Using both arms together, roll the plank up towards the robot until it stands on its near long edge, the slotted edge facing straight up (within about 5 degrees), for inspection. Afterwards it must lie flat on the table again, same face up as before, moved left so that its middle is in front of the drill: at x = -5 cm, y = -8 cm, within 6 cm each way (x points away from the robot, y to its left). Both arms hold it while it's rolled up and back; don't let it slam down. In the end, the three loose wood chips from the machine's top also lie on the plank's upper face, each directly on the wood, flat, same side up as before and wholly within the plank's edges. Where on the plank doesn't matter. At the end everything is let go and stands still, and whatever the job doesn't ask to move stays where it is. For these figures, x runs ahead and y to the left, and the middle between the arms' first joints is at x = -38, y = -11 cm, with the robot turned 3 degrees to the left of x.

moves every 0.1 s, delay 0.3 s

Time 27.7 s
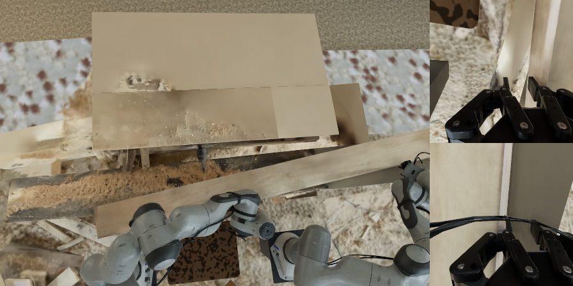C576 R750867308516593532529526408035e672762204 L545867259493596526478473594034e451738236

R499500508501500500500 L500500506
R499500510 L500499508
R500501509 L500499511502500500500
R499501512502500500500 L500498514
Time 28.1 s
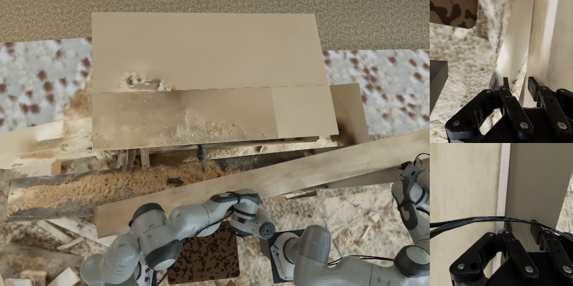C576 R750866308516593532529527408035e672762203 L544867260493596526478473594034e450738236

R498501515 L500498517503500500500
R497501517 L500498519
R497501518 L500498521
R496501518 L499498522
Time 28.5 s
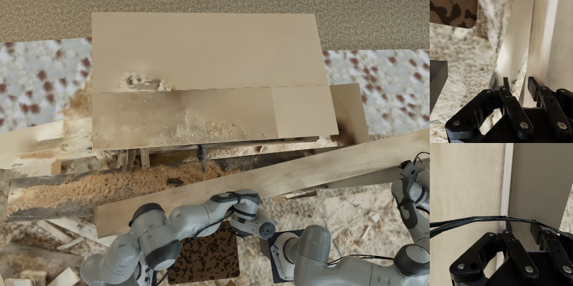C576 R750866309516593532529526408035e672762204 L544867260493596526477473594034e451738236

R496501517 L498498521
R496501517 L498499520
R496501517 L498499521
R496501518 L497499521
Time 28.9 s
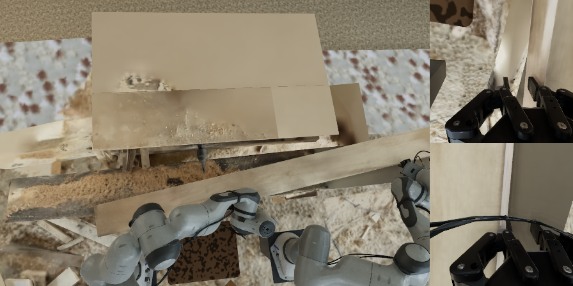C576 R750866311517593532529527408035e672762205 L545867262493596527477472593034e451738236

R495501518 L497499521
R500500500500500500500 L500500500500500500500
R500500500
R500500495
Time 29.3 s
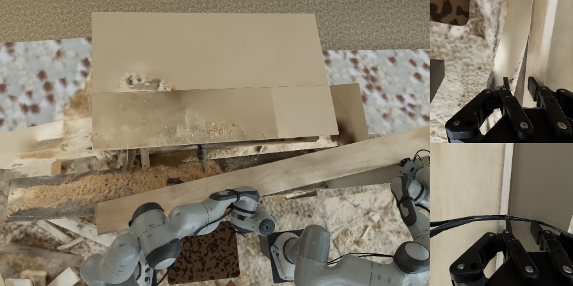C576 R749866312517593532529527408035e672762206 L545867263493596527477472593034e450738237

R500500496
R500500497
R500500500
R499500504 L499500503
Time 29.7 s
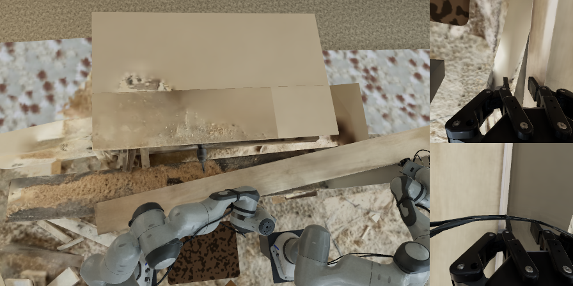C576 R750866311517593532529526408035e672762206 L545867263493596527477472593034e450738237

R500500506501500500500 L499500507
R499501509 L498500509
R499502509502501501500 L498500512501501500500
R499502511 L497500515
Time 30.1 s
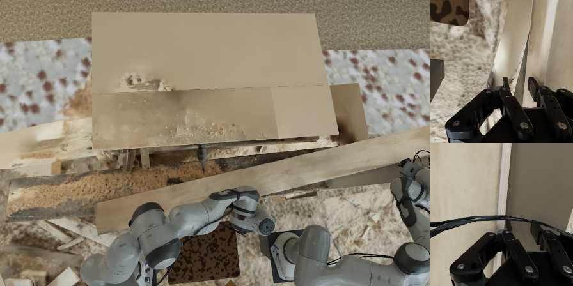C576 R749866312517593533530527408035e672762206 L545867264493596527477472593034e450738237

R498502514 L497500518502501500500
R497501516 L496500520
R497501518 L496500522
R496501518 L496500522
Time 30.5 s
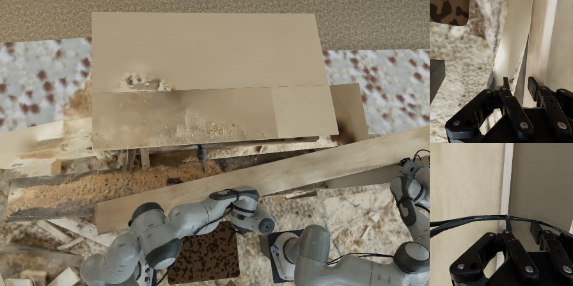C576 R749866312516593533529527408035e672763206 L545867264494596526478473594034e450738237

R500500500500500500500 L500500500500500500500
R500500500
L500500495
L500500496
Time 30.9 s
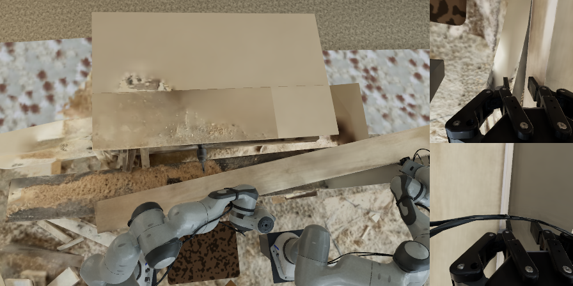C576 R749866313517593532529527408035e672763207 L544867265494596526478473594034e450738237

L500500497
R499500504 L500500504
R498500507 L499500508
R498501511501500500500 L500499510501500500500
R497501514 L499500510
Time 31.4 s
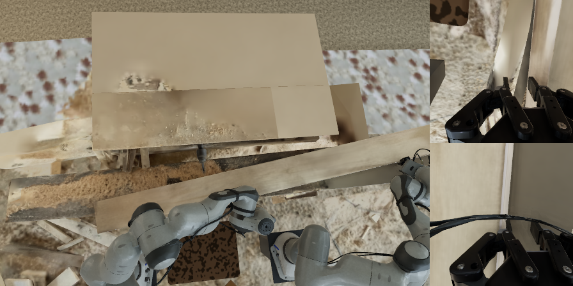C576 R749866313517593532529527408035e672763207 L544867264494596527478473594035e450738237

R497501518 L499500514
R496501521503500500500 L498500517502500501500
R495501522503500501500 L498500519
R500500500500500500500 L500500500500500500500
